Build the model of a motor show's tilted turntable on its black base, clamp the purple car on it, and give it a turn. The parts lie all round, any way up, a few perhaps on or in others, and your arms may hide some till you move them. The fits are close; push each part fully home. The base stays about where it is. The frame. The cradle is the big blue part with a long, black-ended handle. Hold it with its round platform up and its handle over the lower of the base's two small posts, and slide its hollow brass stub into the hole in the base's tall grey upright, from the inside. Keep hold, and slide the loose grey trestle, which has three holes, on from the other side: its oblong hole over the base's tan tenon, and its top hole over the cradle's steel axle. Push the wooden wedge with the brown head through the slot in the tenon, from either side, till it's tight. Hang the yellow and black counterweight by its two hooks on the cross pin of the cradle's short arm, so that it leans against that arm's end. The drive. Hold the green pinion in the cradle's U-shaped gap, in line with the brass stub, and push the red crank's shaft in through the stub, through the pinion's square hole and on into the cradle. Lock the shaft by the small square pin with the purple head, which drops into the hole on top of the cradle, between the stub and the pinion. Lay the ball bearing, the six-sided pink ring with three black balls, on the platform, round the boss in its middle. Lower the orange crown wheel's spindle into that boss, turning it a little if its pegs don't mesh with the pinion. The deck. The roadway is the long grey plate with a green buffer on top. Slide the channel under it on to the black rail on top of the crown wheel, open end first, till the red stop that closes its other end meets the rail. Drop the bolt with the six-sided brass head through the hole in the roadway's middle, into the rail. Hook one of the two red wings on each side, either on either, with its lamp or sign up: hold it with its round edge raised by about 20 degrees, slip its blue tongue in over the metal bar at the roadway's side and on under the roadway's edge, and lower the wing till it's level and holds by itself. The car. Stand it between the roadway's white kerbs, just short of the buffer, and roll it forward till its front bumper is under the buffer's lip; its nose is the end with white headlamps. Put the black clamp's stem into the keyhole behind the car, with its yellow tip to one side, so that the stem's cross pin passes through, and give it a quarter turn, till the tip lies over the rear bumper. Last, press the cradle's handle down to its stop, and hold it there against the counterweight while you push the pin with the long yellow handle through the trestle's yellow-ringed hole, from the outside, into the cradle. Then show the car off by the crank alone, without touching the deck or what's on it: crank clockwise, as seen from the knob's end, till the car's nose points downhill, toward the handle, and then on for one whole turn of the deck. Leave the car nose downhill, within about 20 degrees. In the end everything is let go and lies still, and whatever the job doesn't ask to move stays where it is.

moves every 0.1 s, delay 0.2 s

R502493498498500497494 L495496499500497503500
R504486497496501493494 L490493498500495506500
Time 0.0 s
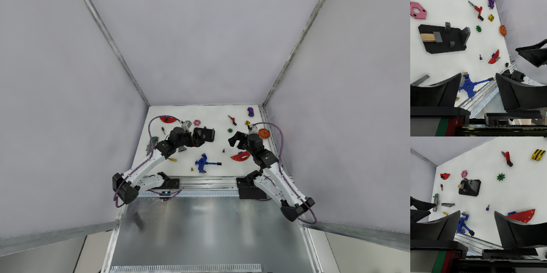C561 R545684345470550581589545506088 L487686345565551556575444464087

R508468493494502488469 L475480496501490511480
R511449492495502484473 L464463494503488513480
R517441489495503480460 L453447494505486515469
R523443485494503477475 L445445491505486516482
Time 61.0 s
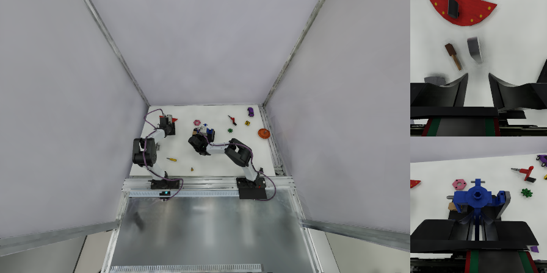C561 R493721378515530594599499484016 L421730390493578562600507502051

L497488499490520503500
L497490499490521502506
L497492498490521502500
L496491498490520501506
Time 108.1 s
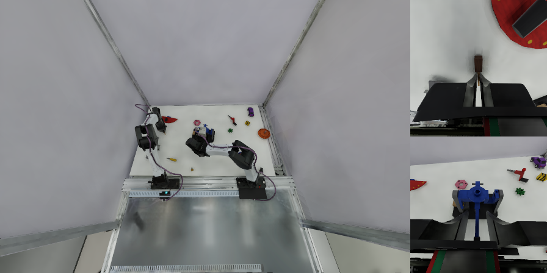C561 R492713372516530594599499483046 L403741398489597523590500543004

R528475500 L501474502502504500496
R539467496497500500500 L502470505506507500496
R546467495496501499500 L502471506508510500496
R549473492496501498500 L506468506510514500496
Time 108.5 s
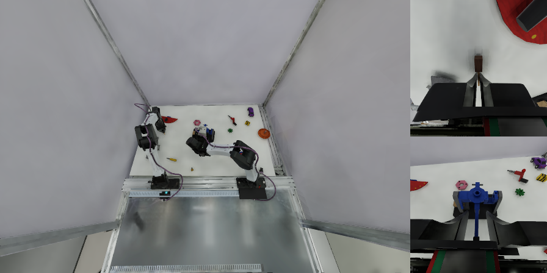C561 R495709372515531594599501484046 L403740395489598518591502542004

R550483488494500496500 L509465505513518499496
R550492485493499494500 L512464503514519499496
R551492484493499494500 L513464504516521498496
R551491484494499495500 L515465508517522499496
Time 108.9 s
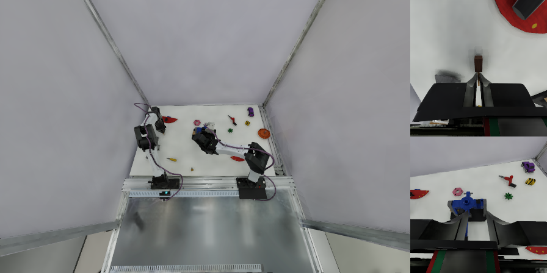C561 R505699371516532594598504482046 L403738393491598518594502534004

R550493483494499495500 L517468509517522499496
R551495482494499495500 L519468508517522499496
R551498481494499495500 L522468507518523499496
R550501480494499495500 L522469507518523499496
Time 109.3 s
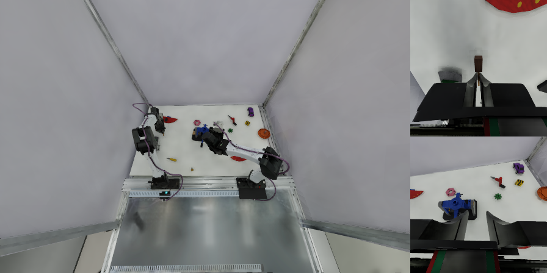C561 R518693368516534593598504482046 L405733390495597524598500518004

R550503478494499495500 L522468507519523499496
R549505477493499495500 L522467508519523499496
R548508477493498495500 L522469507519522499496
R547515474492498495500 L525467505520525500496
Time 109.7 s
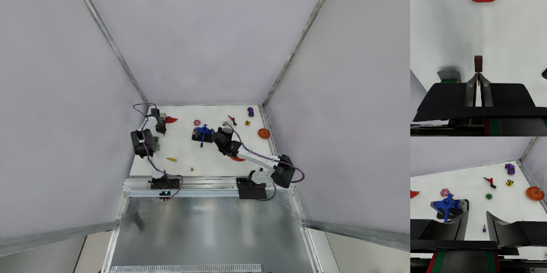C561 R531689363516535592598505481046 L410730387501595530600499501004

R546521472492498495500 L528466503521527500496
R533523477492498494500 L524470506519522500496
R521521485493498494500 L526468506520523500496
R510518492494498494500 L527469505521525500496
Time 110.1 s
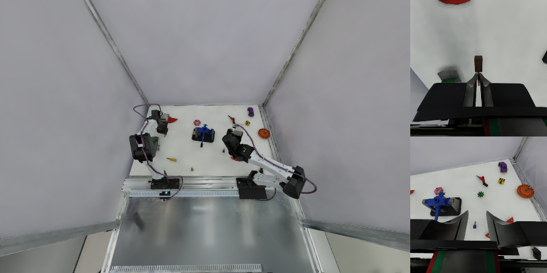C561 R544688357516537592598505481046 L414726383507593537598500482004

R507518494494499494500 L531469499522528500496
R507518495495499495500 L533465498523530501496
R507517495495500495500 L534463500525531501496
R506514496496500496500 L534463500525531501496
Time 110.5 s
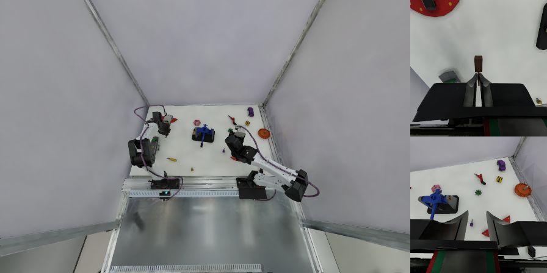C561 R546689355515538591598504482046 L420722380513590542593503463004

R504508497497500497500 L534466499525530501496
R502503499 L535467497525530501496
L535468497526530502496
L535467496526530502496
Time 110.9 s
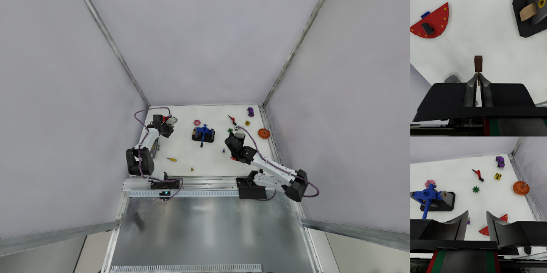C561 R547693354516541590598499482046 L427716375522584550581512443004

L535467497526530502496
L535467496526530502496
L536468495527529502496
L536468494527529502496
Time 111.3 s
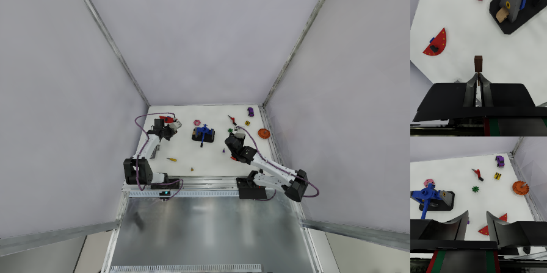C561 R547693354516542589598499483046 L434711371532578555565524428004

L536468493527529501496
L535467494527529501496
R496499499500497502500 L535468493528528501496
R491498499500493504500 L536469492528528502496
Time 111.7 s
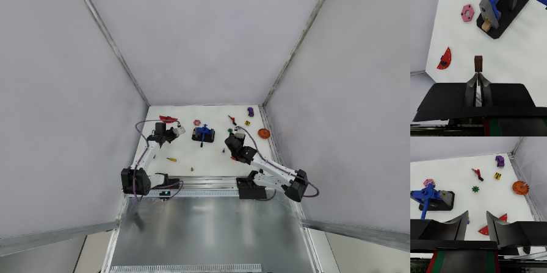C561 R547693354516542589598499483046 L441706366542570558545539420004

R478495496499487508500 L536469491528528502496
R465490494499483511500 L535468491529527502496
R453484492500480514500 L533470492528526501496
R446482491501479515500 L531471492528525501496
